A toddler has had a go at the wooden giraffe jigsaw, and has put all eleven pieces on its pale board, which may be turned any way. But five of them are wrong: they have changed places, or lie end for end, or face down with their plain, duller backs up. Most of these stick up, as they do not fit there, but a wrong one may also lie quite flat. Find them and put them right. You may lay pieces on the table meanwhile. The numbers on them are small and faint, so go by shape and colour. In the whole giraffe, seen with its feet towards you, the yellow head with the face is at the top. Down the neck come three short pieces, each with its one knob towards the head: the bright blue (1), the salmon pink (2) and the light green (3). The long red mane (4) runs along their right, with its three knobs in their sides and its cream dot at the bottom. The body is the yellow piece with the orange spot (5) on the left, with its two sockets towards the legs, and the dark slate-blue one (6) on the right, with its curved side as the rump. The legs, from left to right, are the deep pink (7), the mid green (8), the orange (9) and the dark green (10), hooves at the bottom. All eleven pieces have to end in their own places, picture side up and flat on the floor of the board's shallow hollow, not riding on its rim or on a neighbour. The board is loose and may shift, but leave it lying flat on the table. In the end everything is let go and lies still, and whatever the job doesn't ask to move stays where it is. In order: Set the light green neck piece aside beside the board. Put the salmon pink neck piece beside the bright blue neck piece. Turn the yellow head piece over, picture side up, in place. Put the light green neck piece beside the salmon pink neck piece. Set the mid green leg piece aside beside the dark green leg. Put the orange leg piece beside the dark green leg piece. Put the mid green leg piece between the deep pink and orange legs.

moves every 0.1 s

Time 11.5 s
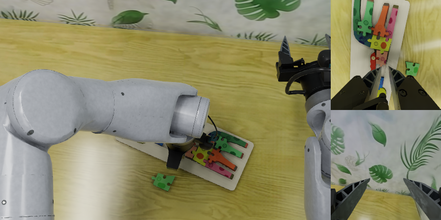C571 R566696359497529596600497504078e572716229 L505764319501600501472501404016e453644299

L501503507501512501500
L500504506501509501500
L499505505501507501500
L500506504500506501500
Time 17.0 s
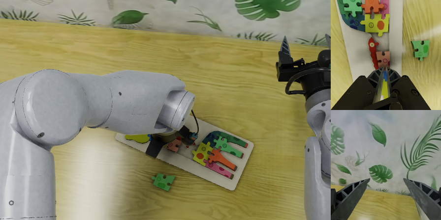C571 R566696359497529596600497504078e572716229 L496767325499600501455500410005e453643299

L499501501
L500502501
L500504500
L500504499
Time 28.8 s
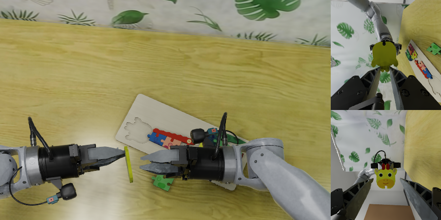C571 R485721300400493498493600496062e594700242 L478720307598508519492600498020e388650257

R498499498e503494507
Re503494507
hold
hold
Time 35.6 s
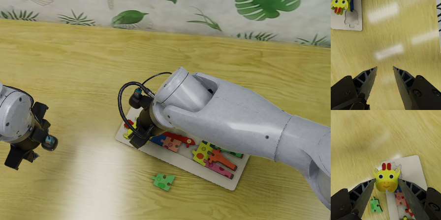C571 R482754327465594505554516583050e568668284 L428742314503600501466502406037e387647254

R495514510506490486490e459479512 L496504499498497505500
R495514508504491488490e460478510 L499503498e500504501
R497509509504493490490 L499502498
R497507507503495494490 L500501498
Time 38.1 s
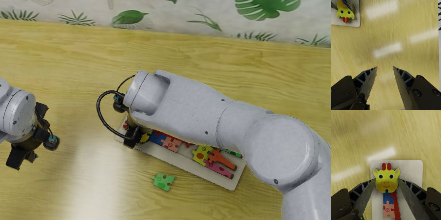C571 R481766332484599507543501590050e544660288 L427743313500600500467500406037e388647255

Re498497500
Re498496500
hold
hold
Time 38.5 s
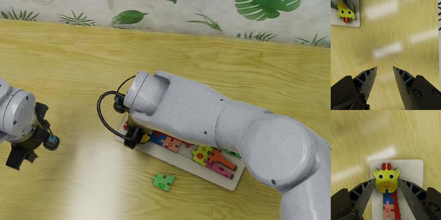C571 R481766332484599507543500590050e543660288 L427743313500600500467500406037e388647255

hold
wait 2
R501502500
R500503500
R500503500
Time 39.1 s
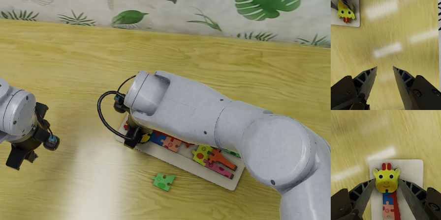C571 R481767332484599507543501590050e543660288 L427743313500600500467500406037e388647255

R500503499
R501503499
R501502500
R501502500e497495500
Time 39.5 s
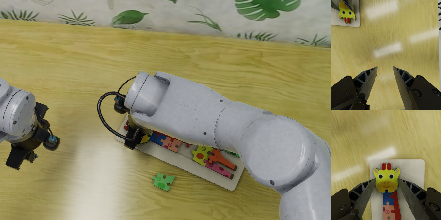C571 R481768331484599506543501590050e543660288 L427743313500600500467500406037e388647255

R501502500e496495500
hold
R500502500
R500503500
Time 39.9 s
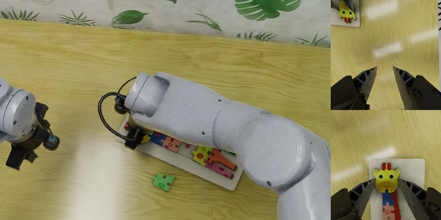C571 R482768332485599507543500590050e542660288 L427743313500600500467500406037e388647255

R500503500
R499502499
hold
hold
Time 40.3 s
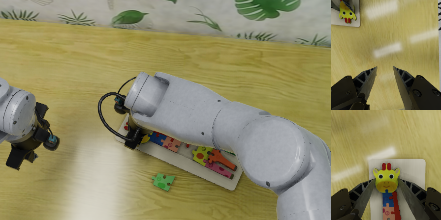C571 R481768332485599507543500590050e542660288 L427743313500600500467500406037e388647255

hold
hold
hold
hold
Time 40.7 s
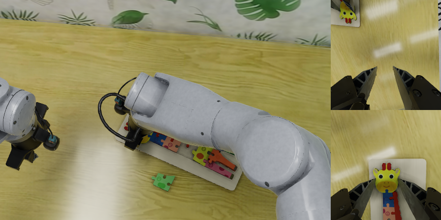C571 R481769331484599507543501590050e542660288 L427743313500600500467500406037e388647255

R500499500500500500514
R500499500500500500507
R500496500
R500492501
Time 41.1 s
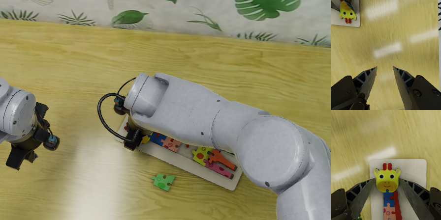C571 R481768331484599507542501591057e542659288 L427743313500600500467500406037e388647255

R501494501
R501497502
hold
hold
hold
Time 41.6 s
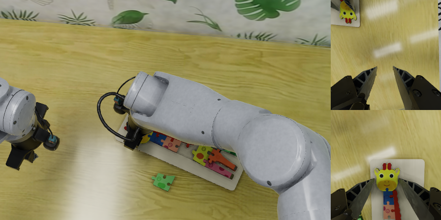C571 R481767331485599507542500591057e542658288 L427743313500600500467500406037e388647255

R504491493500500499483
R507483485499499498483
R511485477499498497490
R515490472499498496500
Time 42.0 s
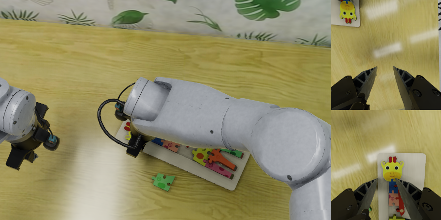C571 R484762324488599505541500591040e547653289 L427743313500600500467500406037e388647255

R516493467498498495500
R511495479499499497500e503482500
R510499478499498497500e499483500
R514502477499497495500
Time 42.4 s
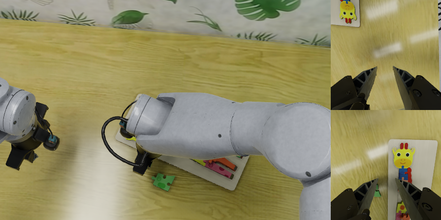C571 R489761313493600503539500592039e549647289 L427743313500600500467500406037e388647255

R512503473498497496500
R511503480499498497500
R509502485e495489499
R507504489500500498500e491490499
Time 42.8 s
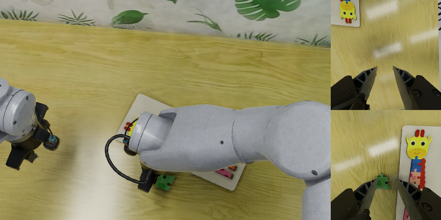C571 R492763305496600501538501593039e550645289 L427743313500600500467500406037e388647255

R506505493500499497500
R503506493
R502506493
R502507493500499499500
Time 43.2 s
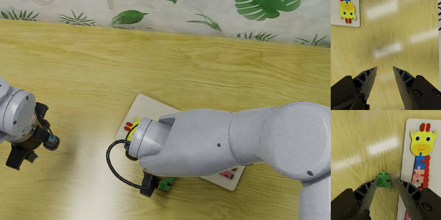C571 R494764303498600501537500593039e548644289 L427743313500600500467500406037e388647255

R503507493e491498499
R503506493499499499500e491497499
R503503496
R501502498
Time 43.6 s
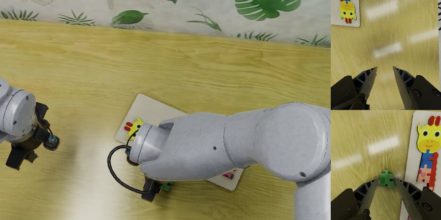C571 R494766301499600500537500593039e546644289 L427743313500600500467500406037e388647255

hold
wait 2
R500503499
R500506499
R501507500
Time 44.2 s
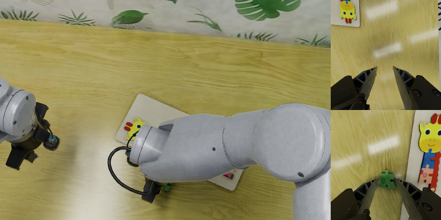C571 R495768301499600500536500593039e546645289 L427743313500600500467500406037e388647255

R501506500
R500505500
R499503500
hold
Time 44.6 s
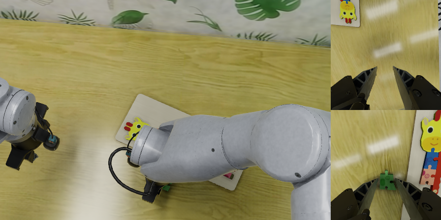C571 R495769301500600500536500593039e545646289 L427743313500600500467500406037e388647255

hold
hold
R500501500
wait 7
R500500500500500499482
R500500500500500499482
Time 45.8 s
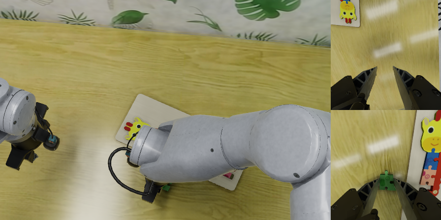C571 R494769301500600500536500593031e545646289 L427743313500600500467500406037e388647255

R500500500500500500491
R501500500500501500493
R501500500500501500493
R500500500500500500493
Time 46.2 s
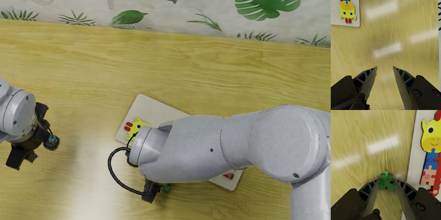C571 R494770301500600500537500593030e545646289 L427743313500600500467500406037e388647255

R500498500
R500495500
R504488505
R506482511
R512483522
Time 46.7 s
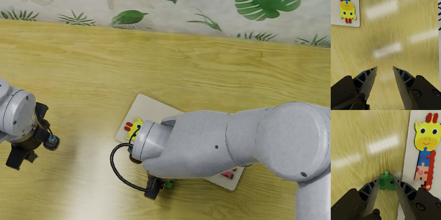C571 R496765303500600499536501593030e547643289 L427743313500600500467500406037e388647255

R517486529
R517490527501502500490
R516495525
R515498522
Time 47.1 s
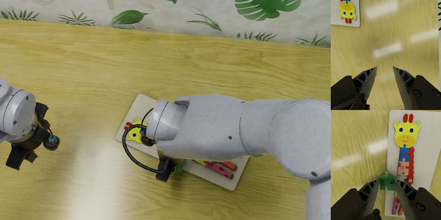C571 R503762312500600499536501593030e550640288 L427743313500600500467500406037e388647255

R514499522
R511500518
R506500511e496496499
R505503507e495498500
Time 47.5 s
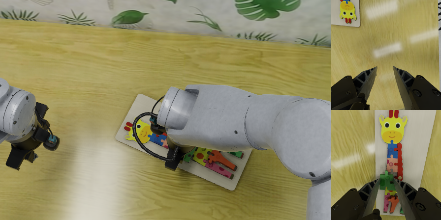C571 R507763317500600500537501593030e551640288 L427743313500600500467500406037e388647255

R504504507501501500490
R503505507
R503506505
R503505505
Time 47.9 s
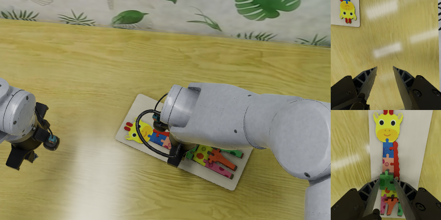C571 R508764319500600500538500592030e551641289 L427743313500600500467500406037e388647255

R502503503
R500503501
R500504501
R500504501
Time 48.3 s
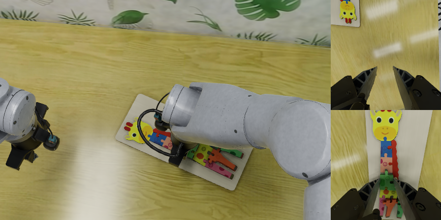C571 R509766320500600500538500592030e551643289 L427743313500600500467500406037e388647255

R499503500
hold
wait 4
R500501500
R500502500
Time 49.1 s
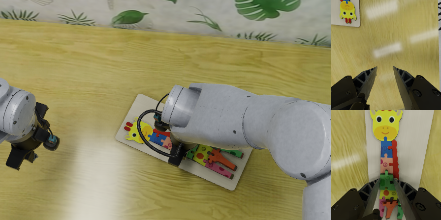C571 R509767320499600500538500592030e550643289 L427743313500600500467500406037e388647255

R500503500
R500503500
R500504500
R500502500
